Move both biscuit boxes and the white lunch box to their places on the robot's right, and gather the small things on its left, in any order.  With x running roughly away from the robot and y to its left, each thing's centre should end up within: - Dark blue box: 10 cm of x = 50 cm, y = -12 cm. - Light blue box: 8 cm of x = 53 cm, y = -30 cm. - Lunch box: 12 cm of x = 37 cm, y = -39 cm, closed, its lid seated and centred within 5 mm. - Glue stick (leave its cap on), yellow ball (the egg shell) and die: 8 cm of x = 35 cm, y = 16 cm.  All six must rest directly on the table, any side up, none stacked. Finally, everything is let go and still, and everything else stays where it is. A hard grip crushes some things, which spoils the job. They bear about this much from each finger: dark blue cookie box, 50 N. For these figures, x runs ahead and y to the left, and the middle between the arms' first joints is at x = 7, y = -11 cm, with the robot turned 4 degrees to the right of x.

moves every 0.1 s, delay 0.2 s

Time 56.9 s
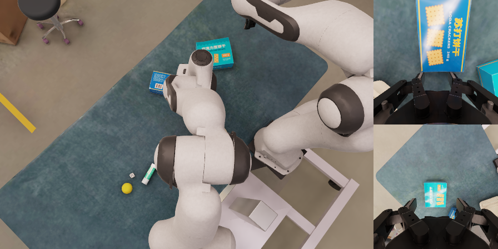C577 R552735409501600500519499402085e598643302 L510800360500600500518500598050e510663269

L500497510
L506484509
L507470508
L506458506
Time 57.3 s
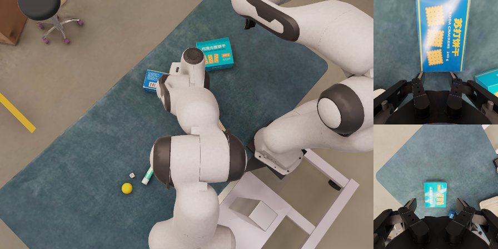C577 R552735409501600500519499402085e598643302 L504799361500600500518500598050e507663269

L505449504
L503460502499499500535
L502475501499499500535
L502491500498499500532
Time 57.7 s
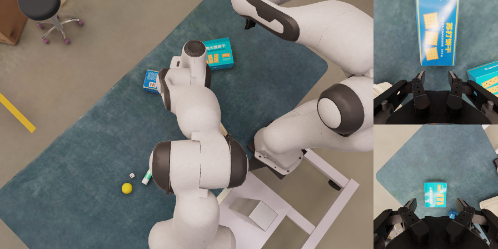C577 R552735409501600500519499402085e598643302 L505789363500600500518500598052e508660266

L501502498498499501519
L501505498497499501507
L501505499
L501504500
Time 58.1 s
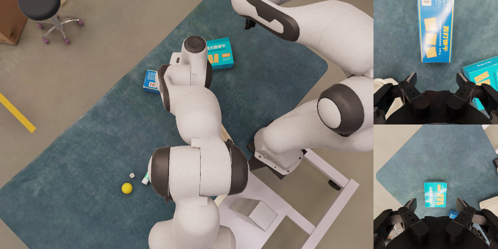C577 R552735409501600500519499402085e598643302 L506784363501600501518499598085e507658263

L501503502
L501503504
L500502505
L500501505
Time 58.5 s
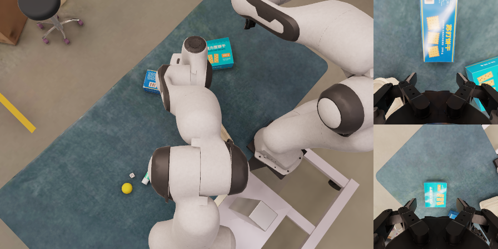C577 R552735409501600500519499402085e598643302 L506784362501600499518501598085e507658263

L499500505
L498499503
L498499502
hold
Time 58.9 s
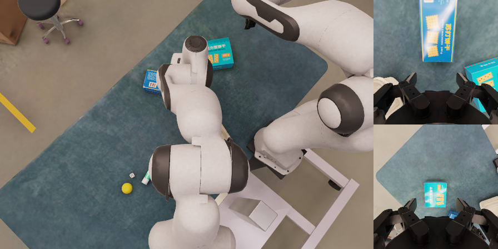C577 R552735409501600500519499402085e598643302 L506785363501600499517501599085e508658264

hold
hold
hold
Le499499499
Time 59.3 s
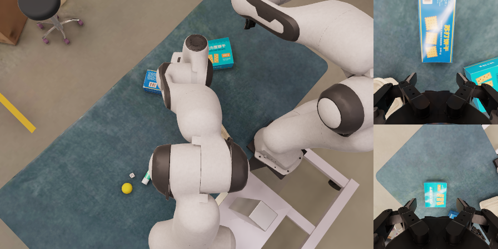C577 R552735409501600500519499402085e598643302 L506785363500600499517501598085e508659264

L498500501500503500500e499500500
L497500503500506500500e498501502
L495501506500511499500e497503503
L493501509500516499500e497504506
L490502512500520499500e495506508
L488502514500523499500e495508510
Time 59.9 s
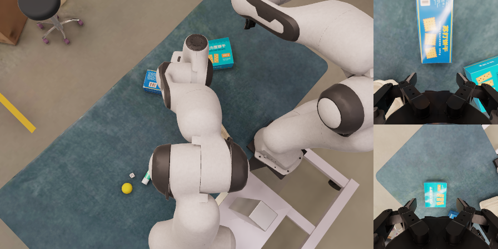C577 R552735409501600500519499402085e598643302 L505785364499600499522501598085e508659264

L487503516500525499500e494509512
L486503518500528499500e493510513
L485503520500530499500e493512514
L485503521500532499500e492513515
